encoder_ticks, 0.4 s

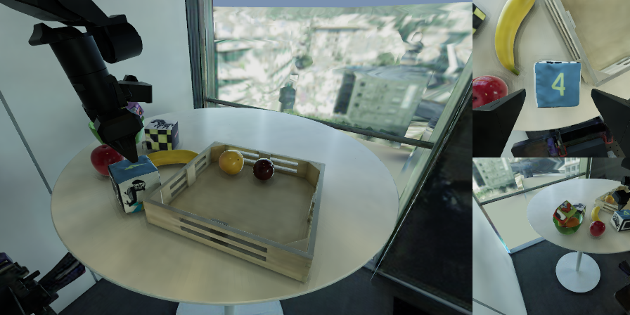R joints 8 100 89 -71 6 25, 351 30 124, 16 -8 -98, -31 -95 3, 86. Camera 155 -357 322, 73 48 -49, 56 -83 2
2134,3185,3065,1243,2112,2335,86

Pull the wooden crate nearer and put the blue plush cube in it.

2122,3194,2994,1326,2101,2318,86
